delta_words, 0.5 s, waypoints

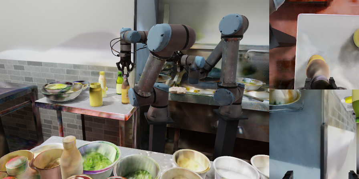R 231 177 1449, -71 0 71, -71 -1 -71, 87. L -61 284 1289, -1 100 0, -96 -1 27, 32. Camera 539, 0 29 96, 100 -1 0

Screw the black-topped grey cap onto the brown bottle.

R right 0 open 1 L down 2 cw 5 close 31
